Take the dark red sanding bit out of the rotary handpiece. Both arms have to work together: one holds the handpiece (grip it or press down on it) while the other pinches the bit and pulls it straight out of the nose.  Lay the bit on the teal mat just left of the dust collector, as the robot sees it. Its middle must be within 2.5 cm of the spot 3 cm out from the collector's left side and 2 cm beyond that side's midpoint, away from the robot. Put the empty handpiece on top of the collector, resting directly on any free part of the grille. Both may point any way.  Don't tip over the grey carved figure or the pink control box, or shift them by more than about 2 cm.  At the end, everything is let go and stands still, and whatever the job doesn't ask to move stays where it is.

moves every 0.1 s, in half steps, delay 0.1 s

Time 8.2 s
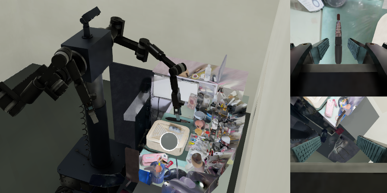C535 R441729525528595491530482406085 L561824649518598494474499403046

L500508500
L500508500
L500510500
L500510500
L499508502
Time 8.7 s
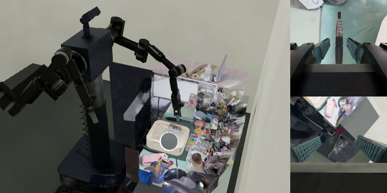C535 R441729525528595491530482406085 L560826649519598494475499403045

L499506502
L502506501498500499493
L502506501498500499493
L502506501500500500495
L500506500
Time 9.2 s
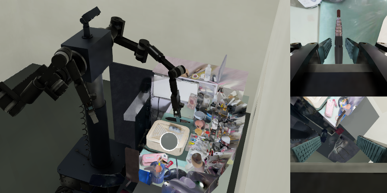C535 R441729525528595491530482406085 L560828648519598494474499403037

L500506500
L502506501
L500504500
L500504500
hold
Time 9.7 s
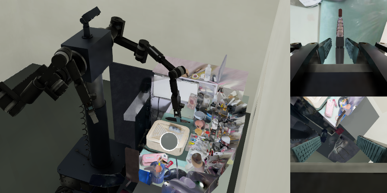C535 R441729525528595491530482406085 L561829649519598494474499403037

L500504500
L500506500
L502504501
L500504500
L500504500
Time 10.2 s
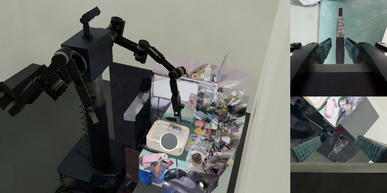C535 R441729525528595491530482406085 L561830649519598494474499403037

L500502500500500500463
L500502500500500500463
L500502500500500500476
L500500500500500500479
L500500500500500500479
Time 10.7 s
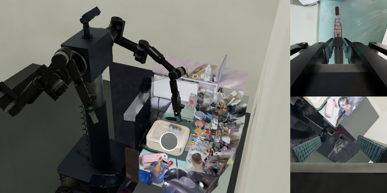C535 R441729525528595491530482406085 L561831649519598494474499403023

L500500500500500500479
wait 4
L500494500
L500488500
L500480500
L500472500498496499490
L502480501
L502482501498490499490
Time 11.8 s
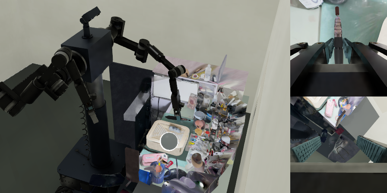C535 R441729525528595491530482406085 L561827649520598493475499403023

L500474500494480500490
L500480500496486501490
L501482503496484501490
L500474500492474499490
L502480501494482500490
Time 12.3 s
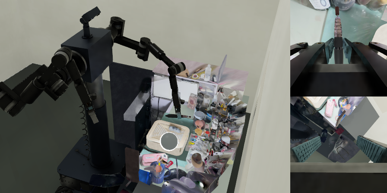C535 R441729525528595491530482406085 L561822649521598492492493401023

L502482501494484500490
L502474501492476499490
L502480501496484501490
L502482501496484501490
L498476499492476499490
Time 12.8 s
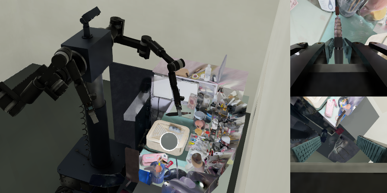C535 R441729525528595491530482406085 L561816649522597490510487401023

L501480503494482500490
L502486501496488501490
L502486501496486501490
L500490500498492499490
hold
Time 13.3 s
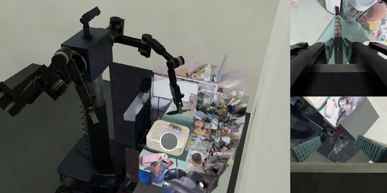C535 R441729525528595491530482406085 L561812649524596488526482405023

hold
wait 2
L495498492500498500490
L481492465498490499490
L458484434494482498490
L440478412492478497490
